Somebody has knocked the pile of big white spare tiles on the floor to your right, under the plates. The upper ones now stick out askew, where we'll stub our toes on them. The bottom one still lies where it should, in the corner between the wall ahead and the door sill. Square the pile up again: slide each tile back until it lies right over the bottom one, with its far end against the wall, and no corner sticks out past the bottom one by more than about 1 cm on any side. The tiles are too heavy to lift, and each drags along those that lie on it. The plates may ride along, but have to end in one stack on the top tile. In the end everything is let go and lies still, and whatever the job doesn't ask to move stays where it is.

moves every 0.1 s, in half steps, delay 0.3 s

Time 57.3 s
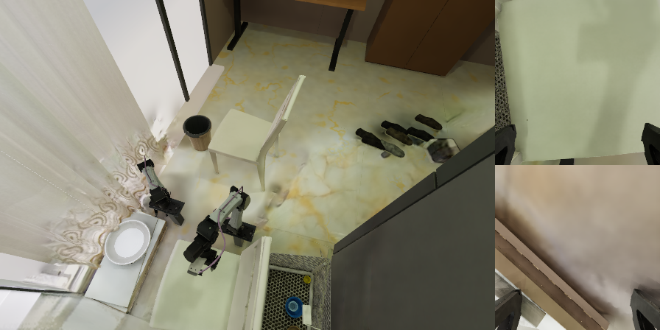C558 R330951408467581452583549526077 L446797295489588454405504531090

R525530482514484499500
R530540479518474498500
R534542478520466500500
R538542477521460504500
R537542480524456505500
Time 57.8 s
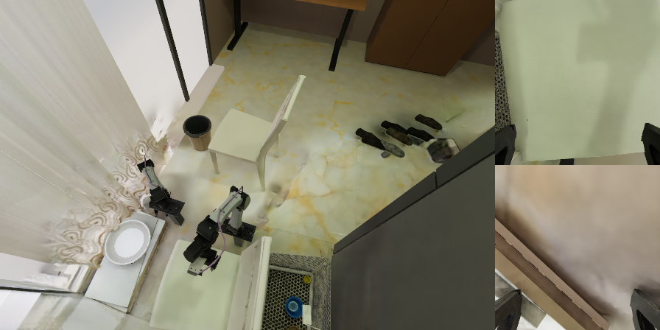C558 R330951408466582453583549526077 L446797295489588454405504531090

R537542482526450509500
R547542473526444505500
R547540473526440509500
R543540483528438508496
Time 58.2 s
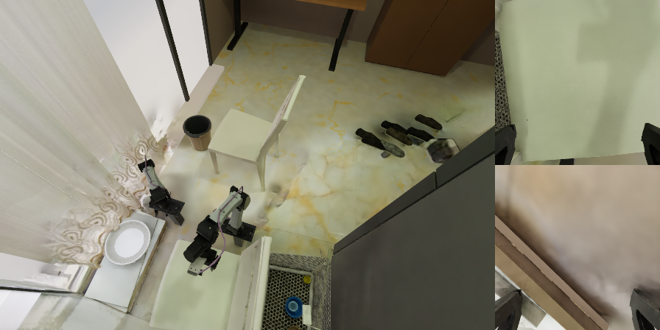C558 R330951408465581453582551527076 L446797295489588454405504531090

R500500500500500500500
R500500500500500500500
R489498504
R491500504
